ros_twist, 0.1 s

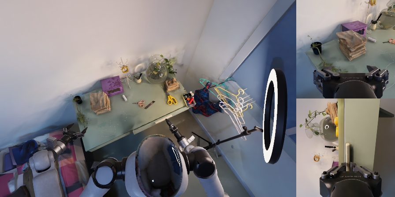R 332 -144 75, 88 47 0, 0 0 -100, 12. L 302 469 232, 77 -30 -56, -36 -93 1, 102. Camera -16 23 1170, 45 -3 -89, -9 -100 -1

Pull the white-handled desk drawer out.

right_twist: {linear: {x: -0.042, y: -0.020, z: 0.000}, angular: {x: 0.00, y: 0.00, z: 0.00}}
right_gripper: {position: 0.000}
left_twist: {linear: {x: 0.000, y: 0.000, z: 0.000}, angular: {x: 0.00, y: 0.00, z: 0.00}}
left_gripper: {position: 0.102}
